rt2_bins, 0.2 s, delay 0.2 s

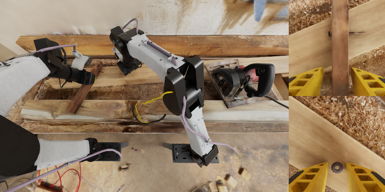R 416 105 88, 22 18 -96, 63 -78 0, 28. L 352 308 112, 42 -12 -90, -30 -96 -1, 41. Camera 58 7 553, 40 1 -92, 1 -100 -1

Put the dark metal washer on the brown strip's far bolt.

0 128 128 128 128 128 128 180 128 128 128 128 128 128 145
